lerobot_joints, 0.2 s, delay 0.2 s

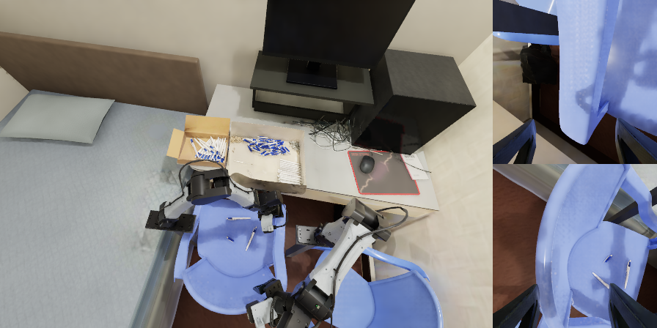R joints 146 89 67 -46 28 22, -244 -71 401, -1 58 -81, 89 39 26, 60. L joints -75 129 69 1 12 97, 89 -144 194, -7 -54 -84, -9 84 -53, 69. Camera -194 -7 1210, 48 3 -87, 10 -100 2
{"right_j1.pos": 146.1, "right_j2.pos": 88.8, "right_j3.pos": 66.8, "right_j4.pos": -45.7, "right_j5.pos": 28.2, "right_j6.pos": 22.4, "right_grip.pos": 61, "left_j1.pos": -75.2, "left_j2.pos": 129.3, "left_j3.pos": 68.9, "left_j4.pos": 1.4, "left_j5.pos": 11.6, "left_j6.pos": 97.2, "left_grip.pos": 70}

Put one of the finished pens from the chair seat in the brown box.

{"right_j1.pos": 147.6, "right_j2.pos": 89.3, "right_j3.pos": 68.9, "right_j4.pos": -47.9, "right_j5.pos": 27.1, "right_j6.pos": 24.5, "right_grip.pos": 61, "left_j1.pos": -75.1, "left_j2.pos": 126.4, "left_j3.pos": 60.8, "left_j4.pos": 0.8, "left_j5.pos": 10.8, "left_j6.pos": 76.4, "left_grip.pos": 47}
